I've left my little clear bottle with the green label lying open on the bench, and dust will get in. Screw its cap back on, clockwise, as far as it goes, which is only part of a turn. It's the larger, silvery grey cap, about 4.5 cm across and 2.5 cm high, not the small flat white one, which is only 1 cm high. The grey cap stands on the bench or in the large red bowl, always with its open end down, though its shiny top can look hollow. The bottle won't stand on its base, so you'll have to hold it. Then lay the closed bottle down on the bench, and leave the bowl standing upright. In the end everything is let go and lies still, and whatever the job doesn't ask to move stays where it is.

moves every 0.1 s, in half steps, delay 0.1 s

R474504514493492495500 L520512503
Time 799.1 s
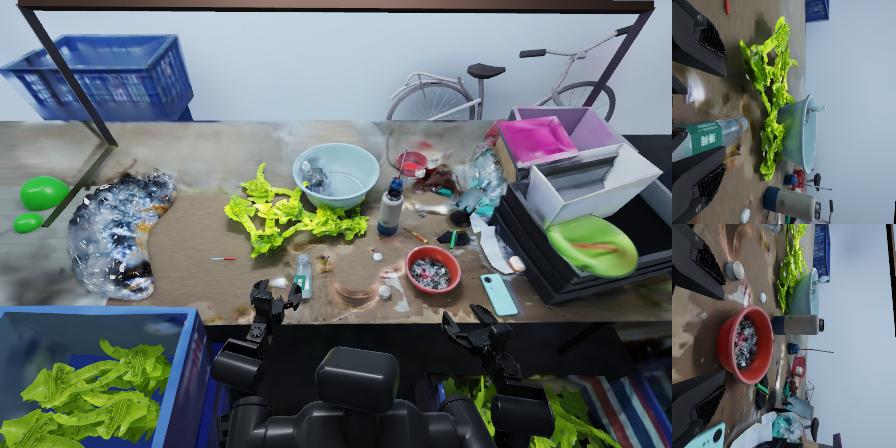C550 R599747369474524594596499527082e602766239 L459747391512525596599499487083e444778272

R447510528488482488500 L538524506498498500500
R443502530490480488500 L544530505
R443506530487482490495 L542524506494500499500e496498510
R442510534486480488495e577472591 L536526506490496498500e497498522
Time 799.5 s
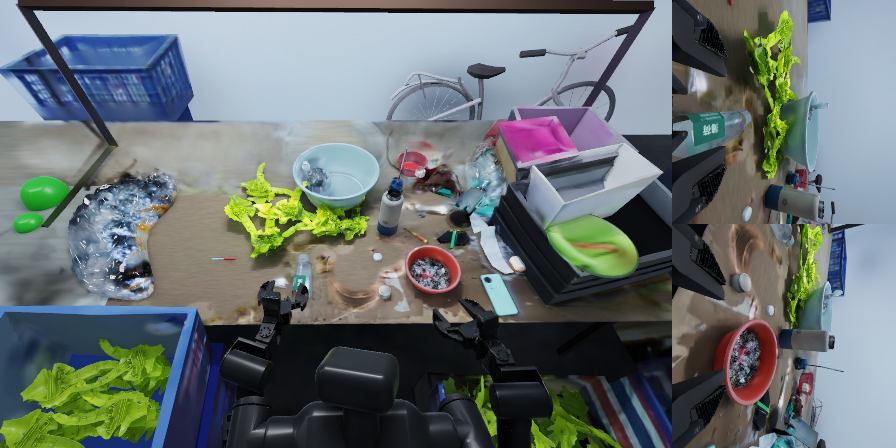C550 R590749373467534588593495537082e612765249 L465751392511526596599499489083e446779271

R449504529490482488495e570466572 L532518505492498499500
R455512527486482488494 L527516506492498499500
R444516532484478485500 L525518506490496498500
R458508526490484488500e548456572 L521512505494498499500e505498523
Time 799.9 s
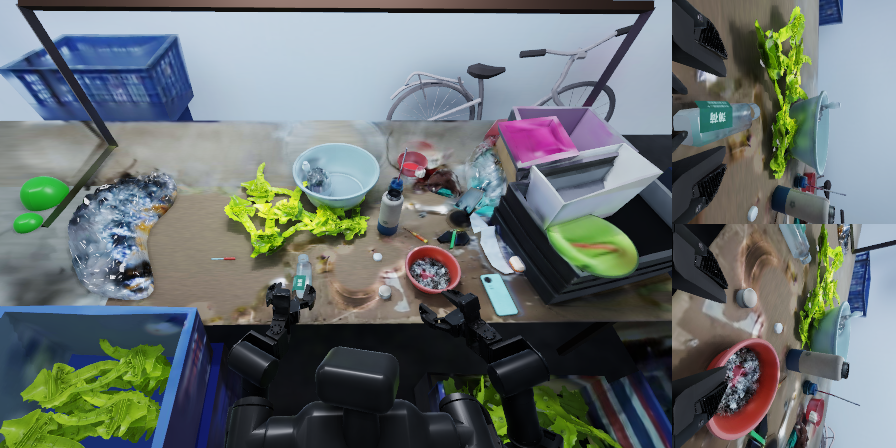C550 R579752379459545579586491550076e625759266 L470755393508532594600498493083e447779275

R456512524487482490500e548442570 L519508505494498499500e500496524
R449520531482478485500 L516514504490496500500
R464514525487484490500 L516508502492498499500
R464514523487484490495e533430560 L516504502494498499500
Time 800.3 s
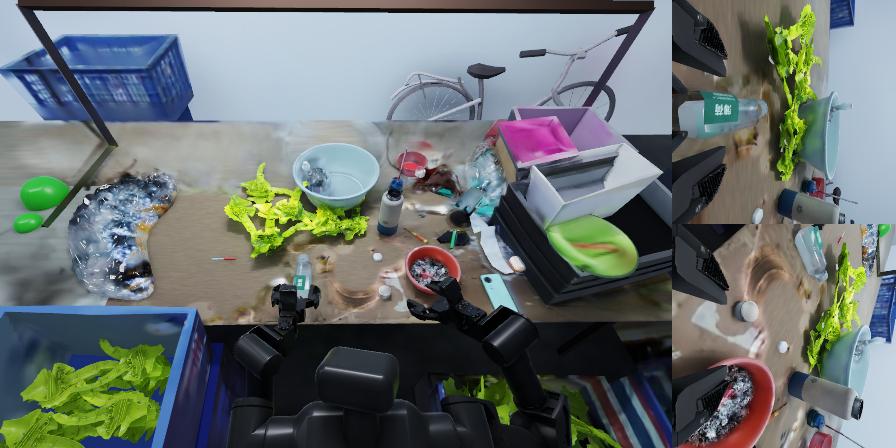C550 R569754384453556568578490562075e633748284 L473758394505537593600497496083e451779280

R454522525482478485495e532408578 L512510504492496499500e514496526
R455528531481474481493 L514510504492496499500e514496528
R451530527481474481495 L511508506492496499500
R456530526481474481494 L510506504492496499500
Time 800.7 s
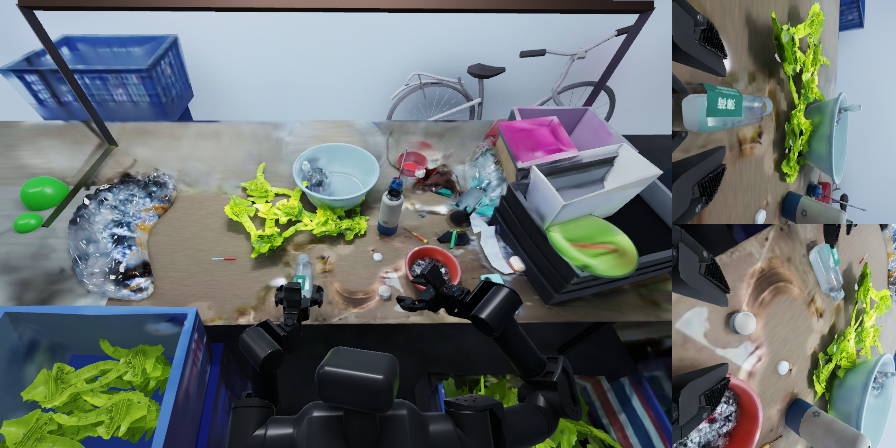C550 R560759388450569553566490575069e636734299 L475760394502542591600497499083e455778284

R458526522480474483500e475442581 L510504504492496497500e510494524
R477518515488484488500e488450549 L502502502
R486518512489488490500 L501504504496498499500
R486522510488486488500 L500504502496496501500
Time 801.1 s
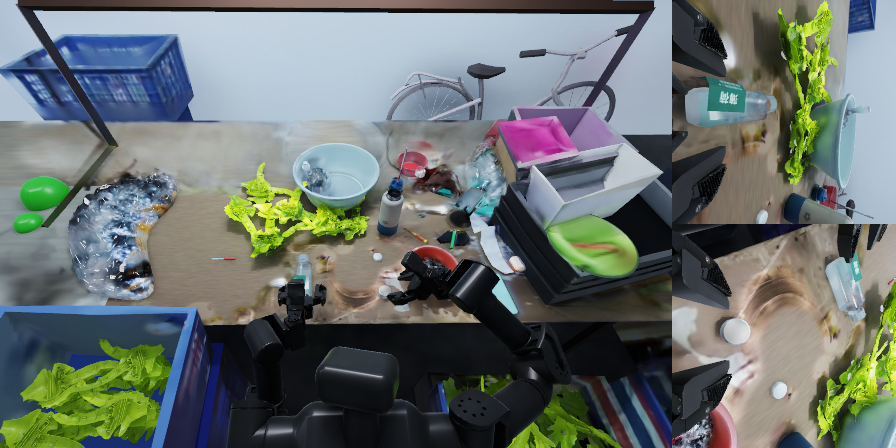C550 R553764392451579537553493585064e632725313 L476761394500546589600496502083e459777288

R482520509489486490500 L504504503494498499500
R489514506493490493500 L504502503
R495512505493492493494e493470519 L502502502
R493512505493490493494e493468519 L502504500498498500500e479498505
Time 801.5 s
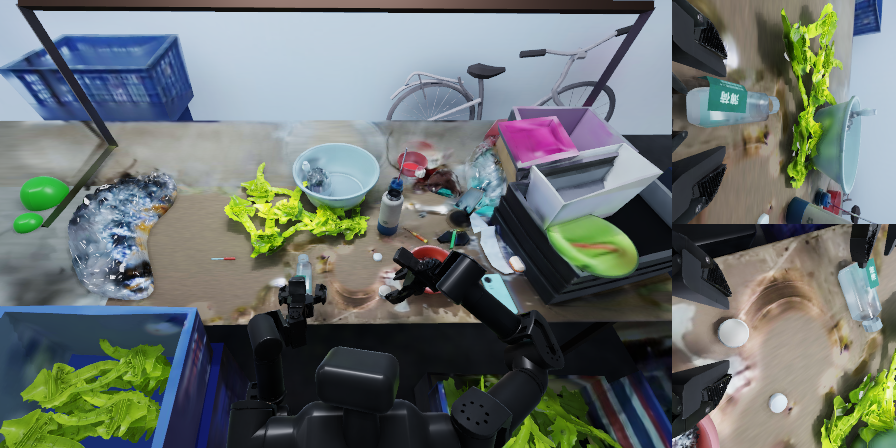C550 R551767393453584527545496589064e628721319 L476761395499549587600496503083e459777291

R497512506493492493495 L502504500496498499500e474496508
R497514506493492495500 L504506501
R493512503493492495500 L504502503498498500500
R495512503495492493500 L504502501496498501500
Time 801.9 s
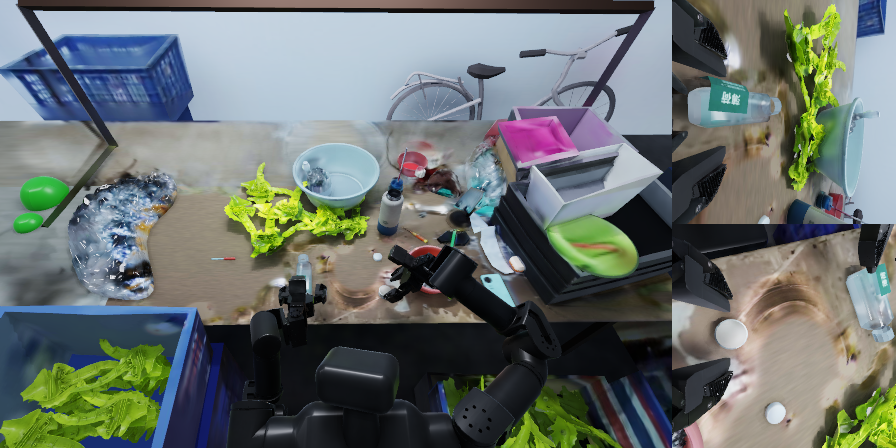C550 R550769394455587520539499592059e626717323 L476762395498551586600496505083e455776291

R497506504497496495500 L506500501e474496508
R502502502 Le463496502
R502500502
hold
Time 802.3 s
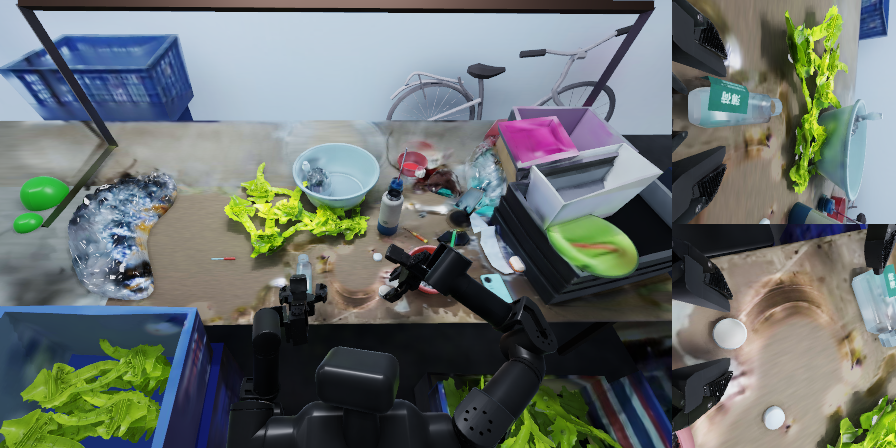C550 R549771394456588517536500593059e625715325 L476762395497552585600496506083e453775293

hold
hold
hold
hold
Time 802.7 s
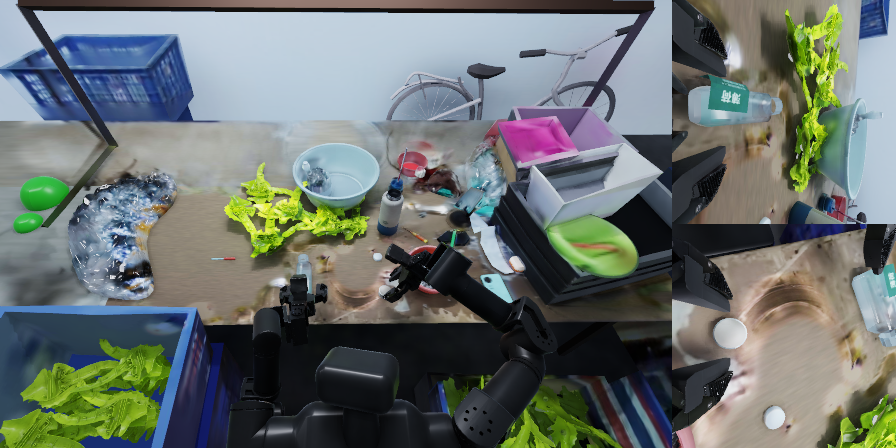C550 R549771394456588517537500593059e625715325 L477762395497552585600496505083e453776293

hold
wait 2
R498512500 L492522511
R496524497502498502500 L484542522500498498500
R496530497 L482552524e429496473
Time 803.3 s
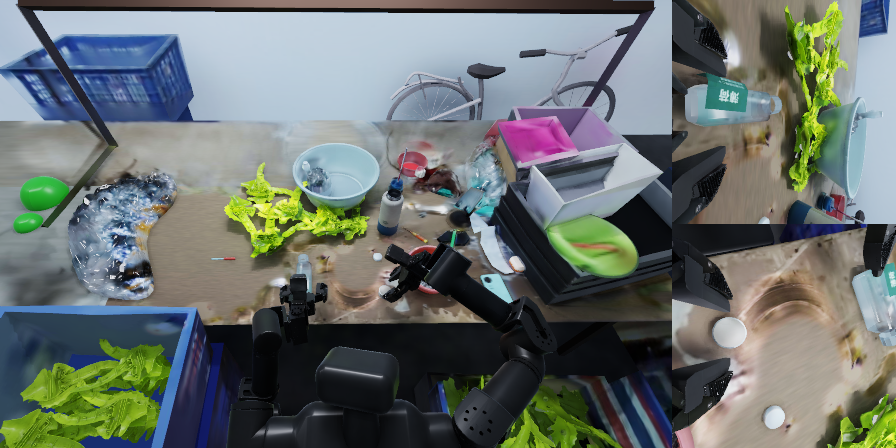C550 R549772394456588517536500593059e625716325 L476764397498551586600495505083e450775292

R500528498 L493550521e430490481
R496524499 L497548520
R496524499 L501546518
R496518499 L500532512
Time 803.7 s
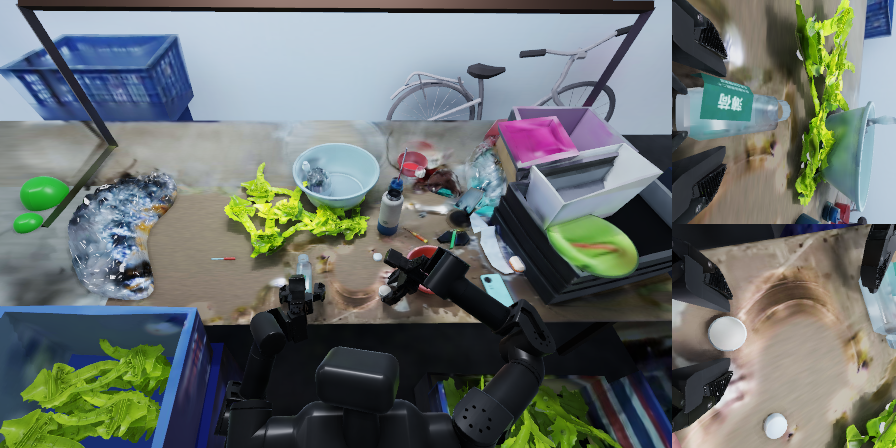C550 R548777394456588517536500593059e625718324 L474773402497551586600495506083e440774288

R498514500 L499520506e476494496
R500508502500500500460 L500508502500500500460e480494499
R500504500500500500460 L500504500500500502460
R500502500500500500460 L502500500500500500460
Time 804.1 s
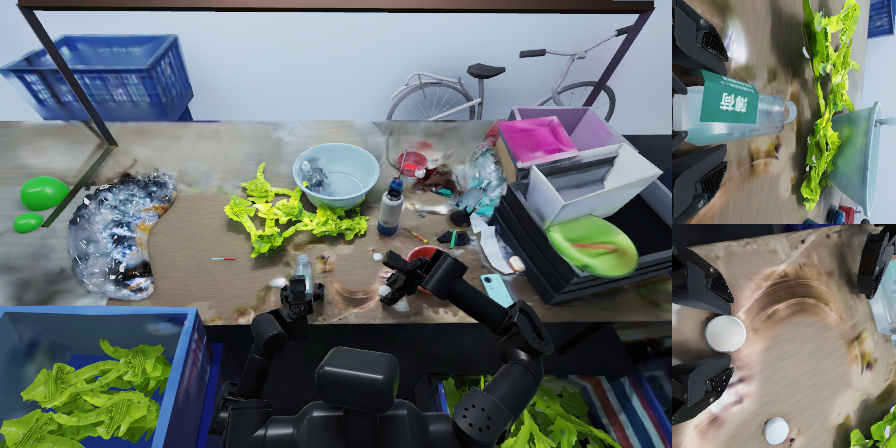C550 R548779394456588517536500593052e625719324 L474777403497552586600495506079e437774288

R498500500500500500460 L500500500500500500460
R498500500500500500460 L500500500500500500460
R500500500500500500460 L500500500500500500460
L500500500500500500460
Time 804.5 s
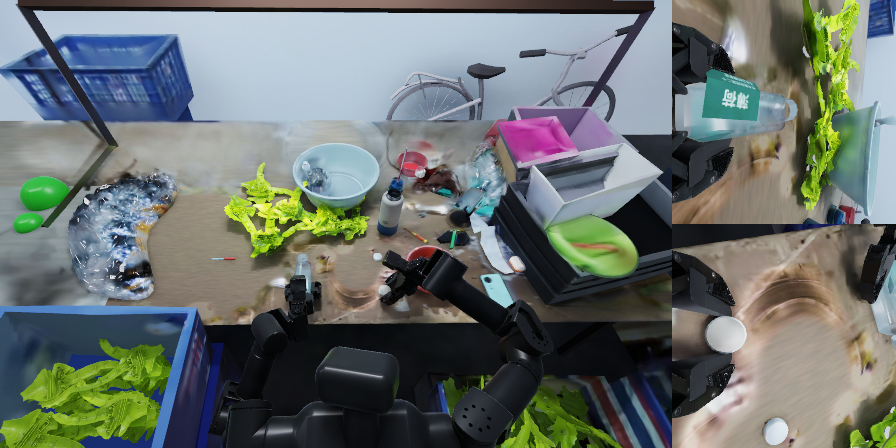C550 R548779394456588517536500593045e624719324 L474777403497552586600496506055e437774288

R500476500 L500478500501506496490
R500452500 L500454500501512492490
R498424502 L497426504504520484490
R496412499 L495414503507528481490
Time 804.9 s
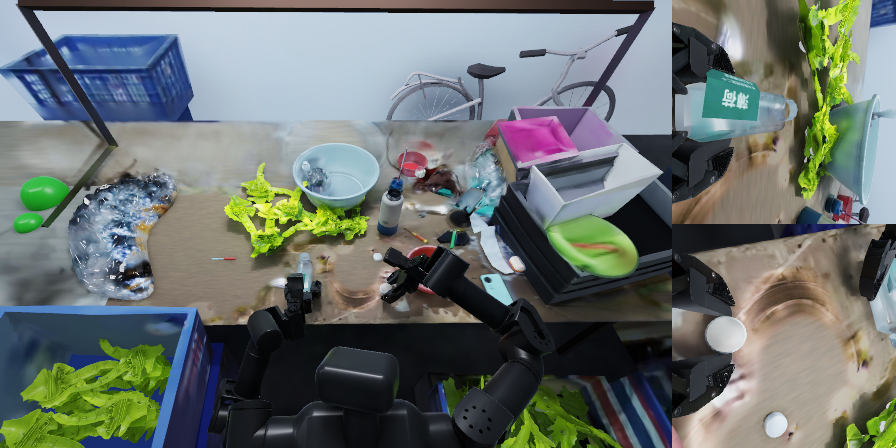C550 R548773394456588517536500593045e624717325 L476772402506552585600491499053e435772290

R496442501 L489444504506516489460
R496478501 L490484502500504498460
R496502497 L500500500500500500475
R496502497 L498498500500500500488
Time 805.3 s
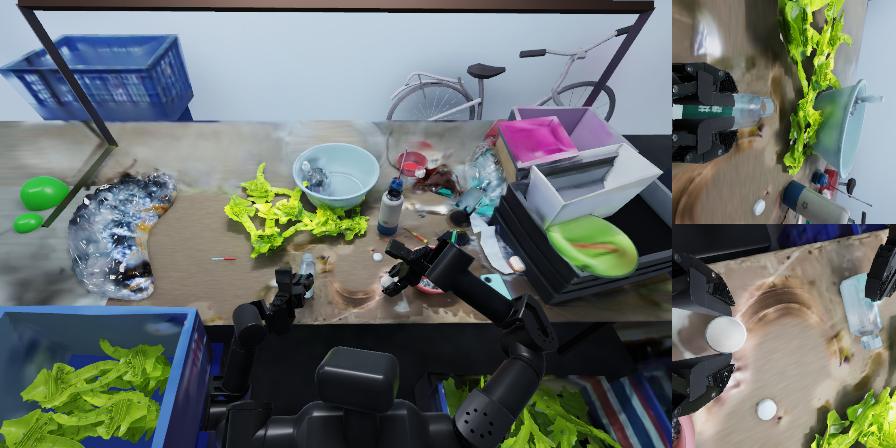C550 R548764395456588518536499593045e624713326 L475763403517549585598484489006e431770292

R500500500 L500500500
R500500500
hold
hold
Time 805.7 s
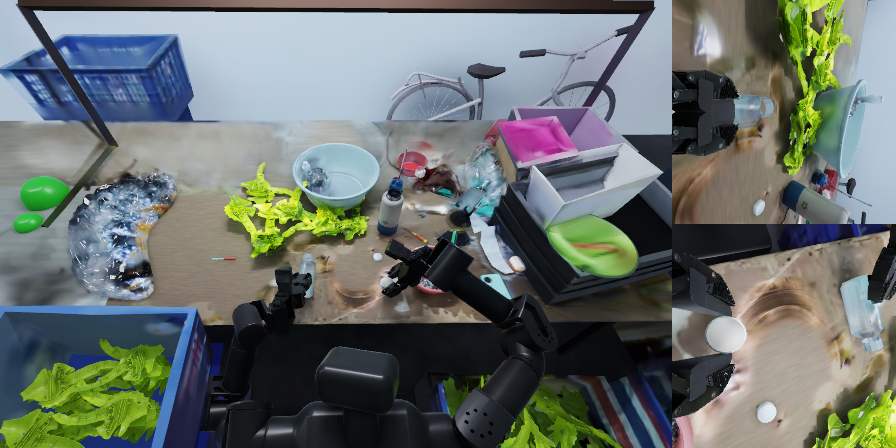C550 R548764394456588517536500593045e624713326 L475763403517549585598484489000e431770292

hold
L500500500500500500540
L500500500500500500540
L500500500500500500540
L500500500500500500540
L500500500500500500540
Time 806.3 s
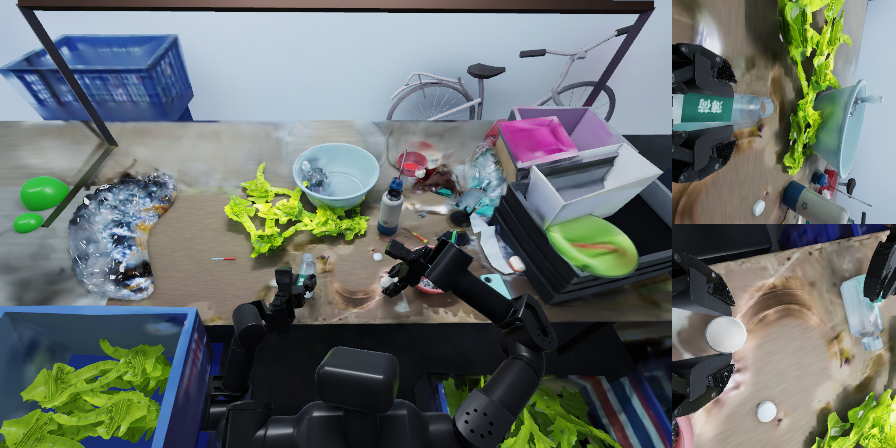C550 R548764394456588517536500593045e624713326 L475763403517549585598484489041e431770292

L500500500500500500536
L500500500500500500523
L500500500500500500511
hold
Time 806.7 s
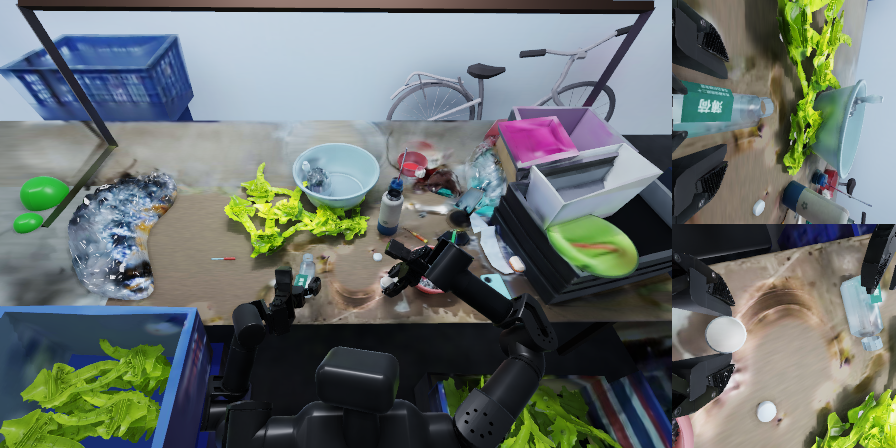C550 R548764394456588517536500593045e624713326 L475763403517549585598484489081e431770293

hold
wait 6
L504520499496496514500
L511538496492492527500
L519528495493496519500
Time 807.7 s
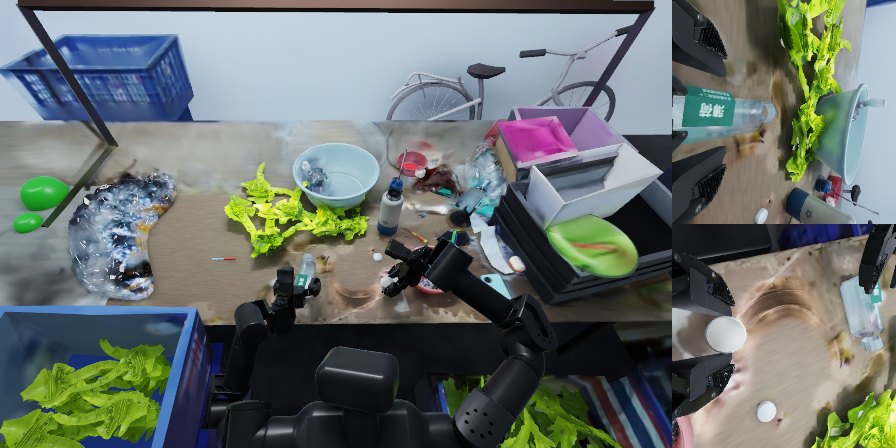C550 R548764394456588517536500593045e624713326 L474766403511552585599491493083e431770293

L516522498497500508500e491494505
L504526501e481496493
L502532498497500504500
L503524496
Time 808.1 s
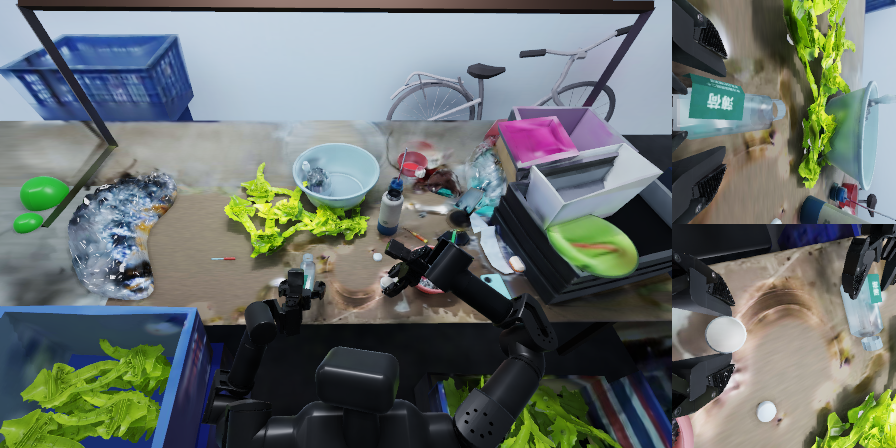C550 R548764394456588517536500593045e624713326 L476770403507554584600497494083e432769295

L502518498
L502516500
L500518500
L500518500
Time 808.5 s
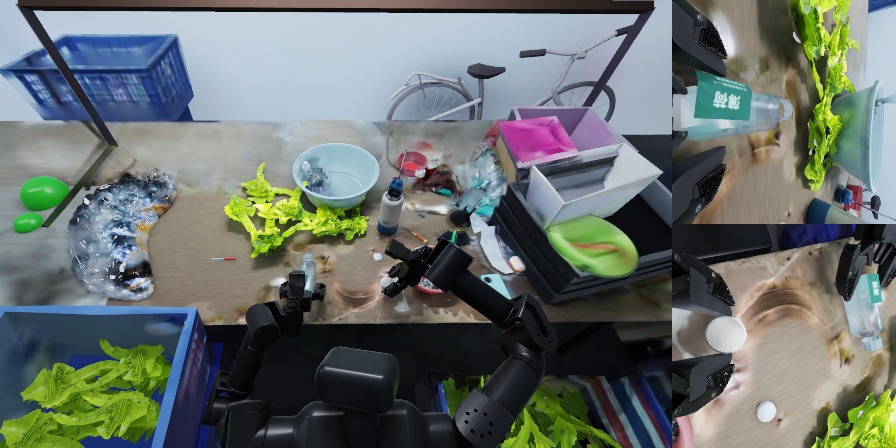C550 R548764394456588517536500593045e624713326 L476773403506555583600498494083e431770293

L500516498
L502514498
L502512500
L500508500500500502460
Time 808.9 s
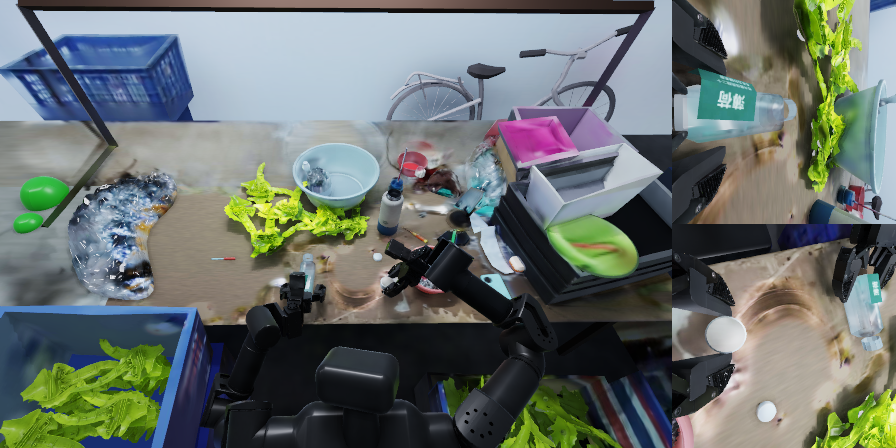C550 R548764394456588517536500593045e624713326 L476776403506555583600498494083e431770292

L500506498500500502460
L502504498500500500460
L502502498500500500460
L502502498500500500460
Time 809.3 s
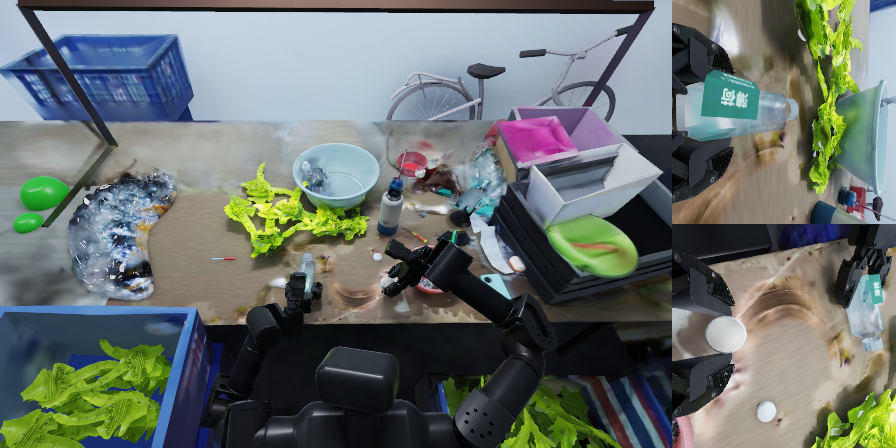C550 R548764394456588517536500593045e624713326 L476777403506555584600498494055e431770292

L502502498500500500460
L502502498498500500460
hold
hold
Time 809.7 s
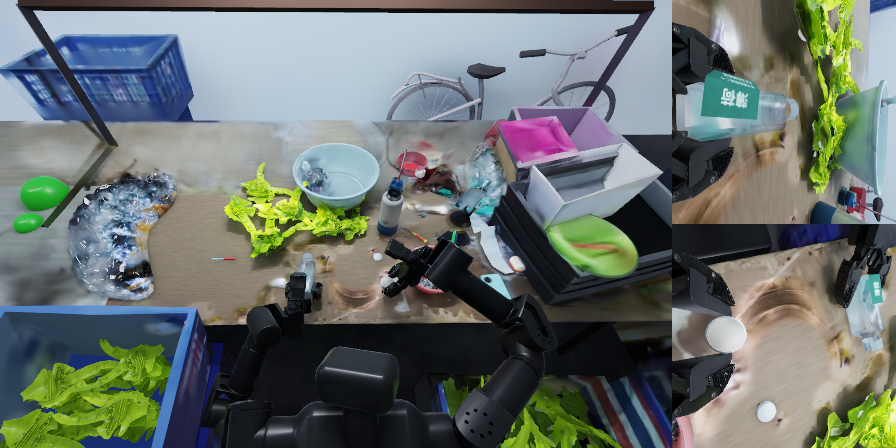C550 R548764394456588517536500593045e624713326 L476777403506555583600498494055e431770292

hold
hold
R504492501498498510490 L504472499500502498490
R510484502495498517490 L506442499500504498490
R520482503493500521490 L506418503503504496490
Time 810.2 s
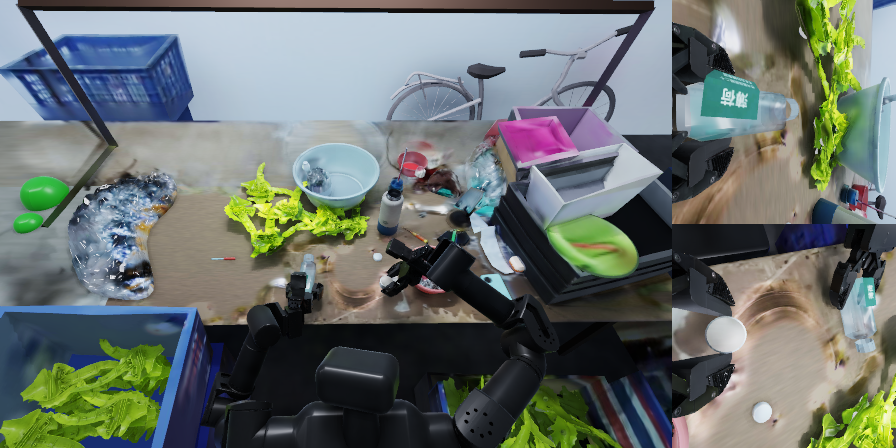C550 R548763395452586516534502594045e625713325 L478775402507556582600498493055e431770293

R510490502496500514490 L501440506
R514486502495498517490 L522462499502514488490e477482515
R514476500491494529490 L544470491499526480490e463480506
R529472507491498533490 L548472491501530478490
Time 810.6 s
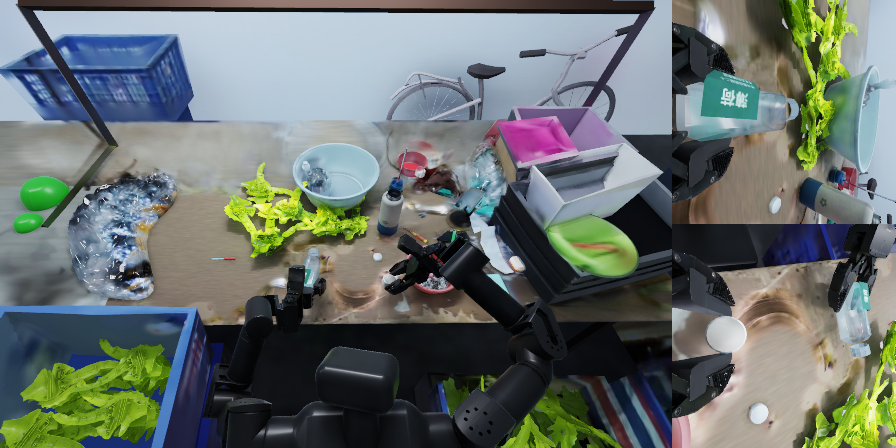C550 R549759395439579511531510595045e629713321 L482765401519555581598491484055e431767299

R525472506489498533490 L548482491501530478490
R524472504489496533490 L544490489501528480490
R523472506491496533490 L544492489499528480490
R527472506491498533490 L546492489499528478490
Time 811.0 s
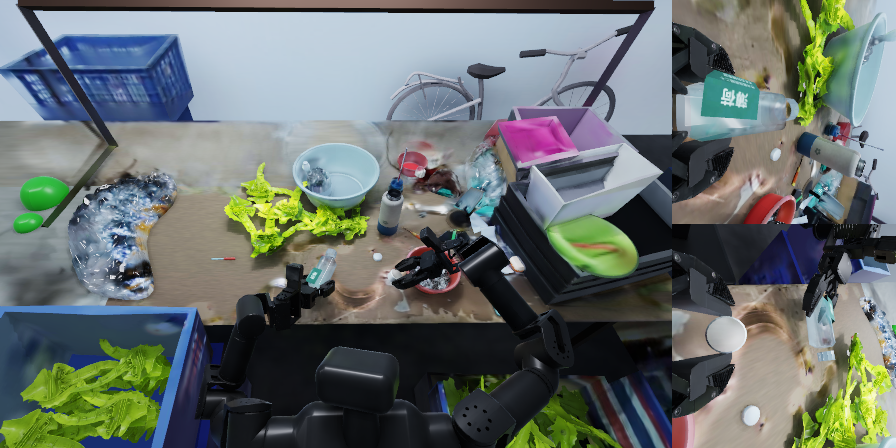C550 R553753395422563503523523595045e632715317 L494762398546550573589475461055e426765298

R525472506489498533490 L546492491499528478490e480490497
R525472506489496531490 L546492491501528478490e482488501
R523472508491496533490 L548496489501530480490
R519472507491498531490 L550496490499530480490
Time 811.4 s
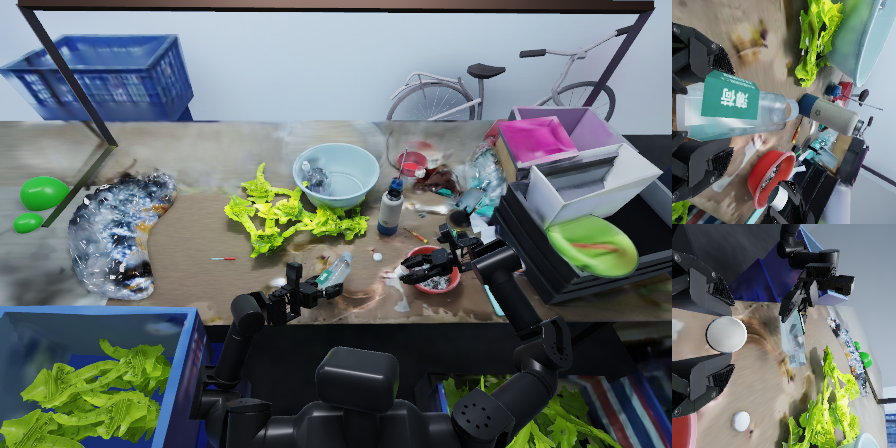C550 R557747396411546497514533593045e632718316 L504760396566541562575462446055e424764297

R521478505491498529490 L552494490499530480490
R516478504494496525490 L552492490499530480490
R516484504493498521490 L552494490499530480490
R512482504493498517490 L552494490501530478490
